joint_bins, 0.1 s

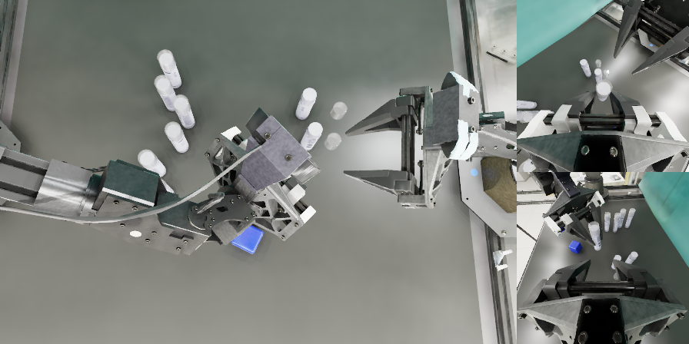R joints 4 -32 68 62 -9 -57, 6 -156 153, 7 85 -52, 100 -8 0, 49. L joints -15 21 6 59 48 -94, -6 -65 133, 51 -56 -65, -73 -68 1, 22. Camera -137 -3 677, 21 -3 -98, 1 -100 4

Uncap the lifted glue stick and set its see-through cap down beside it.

128 128 128 128 128 128 228 131 131 127 130 122 130 52
